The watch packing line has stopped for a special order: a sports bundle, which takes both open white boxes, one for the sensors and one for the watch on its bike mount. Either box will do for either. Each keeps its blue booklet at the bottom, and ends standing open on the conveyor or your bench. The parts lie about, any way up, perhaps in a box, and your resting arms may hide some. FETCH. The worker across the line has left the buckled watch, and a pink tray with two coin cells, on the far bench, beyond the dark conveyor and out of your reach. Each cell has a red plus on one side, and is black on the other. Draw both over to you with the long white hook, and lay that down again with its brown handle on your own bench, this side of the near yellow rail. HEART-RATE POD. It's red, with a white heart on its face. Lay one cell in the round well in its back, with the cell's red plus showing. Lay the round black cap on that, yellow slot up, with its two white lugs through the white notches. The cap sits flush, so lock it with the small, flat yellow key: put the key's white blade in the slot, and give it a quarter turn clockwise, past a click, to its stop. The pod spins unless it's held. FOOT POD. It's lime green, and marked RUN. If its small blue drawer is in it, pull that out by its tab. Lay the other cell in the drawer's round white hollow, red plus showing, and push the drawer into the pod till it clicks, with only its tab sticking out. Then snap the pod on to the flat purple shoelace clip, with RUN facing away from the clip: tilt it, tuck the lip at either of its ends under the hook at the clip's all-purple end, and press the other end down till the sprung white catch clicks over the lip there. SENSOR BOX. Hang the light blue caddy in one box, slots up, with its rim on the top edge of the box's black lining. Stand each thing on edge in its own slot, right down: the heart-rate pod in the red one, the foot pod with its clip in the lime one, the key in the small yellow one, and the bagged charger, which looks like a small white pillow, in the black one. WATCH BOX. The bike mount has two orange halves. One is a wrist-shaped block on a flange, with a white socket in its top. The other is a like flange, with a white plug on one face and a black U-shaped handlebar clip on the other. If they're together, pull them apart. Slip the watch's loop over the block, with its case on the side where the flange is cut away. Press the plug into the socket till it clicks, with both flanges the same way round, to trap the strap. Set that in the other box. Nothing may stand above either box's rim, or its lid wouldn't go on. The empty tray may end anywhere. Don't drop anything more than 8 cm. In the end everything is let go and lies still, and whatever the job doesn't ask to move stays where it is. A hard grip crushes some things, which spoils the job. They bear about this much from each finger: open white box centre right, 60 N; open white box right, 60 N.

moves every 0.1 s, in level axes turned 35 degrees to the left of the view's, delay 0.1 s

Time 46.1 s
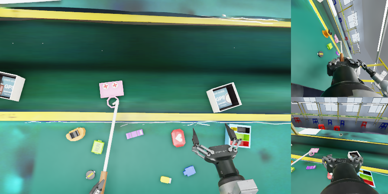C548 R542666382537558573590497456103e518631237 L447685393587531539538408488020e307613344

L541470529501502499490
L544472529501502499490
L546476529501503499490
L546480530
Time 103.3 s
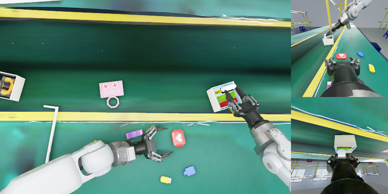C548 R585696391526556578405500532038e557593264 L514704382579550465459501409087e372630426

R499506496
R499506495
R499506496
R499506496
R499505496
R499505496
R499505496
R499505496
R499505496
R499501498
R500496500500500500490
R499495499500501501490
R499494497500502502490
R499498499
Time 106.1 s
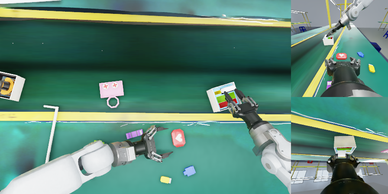C548 R585697390527557578406499533038e557593265 L514704382579550465459501409087e372630426

R500508500
R500510499
R500507499
R500504499
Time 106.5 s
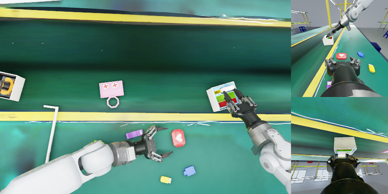C548 R585699391527557578406499533038e557594266 L514704382579550465459501409087e372630426

R500502499
R500502499
R500502499
hold
hold
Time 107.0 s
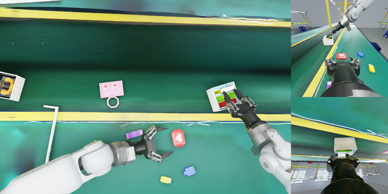C548 R585700391527557578406499533038e557595266 L514704382579550465459501409087e372630425

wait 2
R500500500500500500514 L510506495500500500489
R500500500500500500512 L520512491500500500489
R500500500500500500510 L520515490500499500492
L513518495
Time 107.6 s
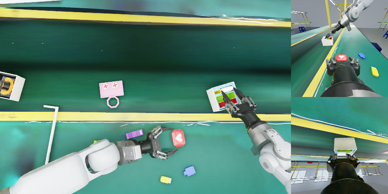C548 R585700390527557578406499533047e557595266 L520706380579550465459501409077e377633424

L505514498
L502507500
R497484497 L500503500501500500460
R495467493500499501500 L500502498500500500460
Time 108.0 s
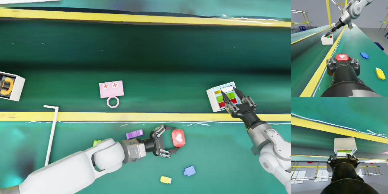C548 R584699390526558577406499533049e557594265 L522710379579550465459501409072e380635423

R471467498503494504500 L500501498500500500460
R446477504505490506500 L500501498500500500460
R430486505505488508505 L500501499500500500460
R431488503505488508505
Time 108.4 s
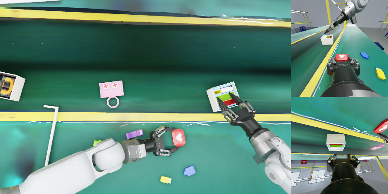C548 R570689390515556582403492523049e555590259 L522710379579550466459501409067e380635423

R432488503504488508505
R432488503504488508500
R432487504505488507500 L494488503493496502490
R433488502505488508500 L488474506486492503490
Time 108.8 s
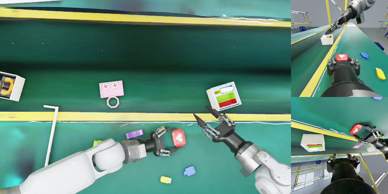C548 R542684392494551586402480505054e555589257 L522710379579550465461499408067e379635423

R431488503505487508506e499510501 L482469513477487505490
R431488504505487508506e500513504 L478472514469483506490
R431487505504488508506 L474478516467481507490e457504483
R432486505505488508500 L474478516467481507490e458504481
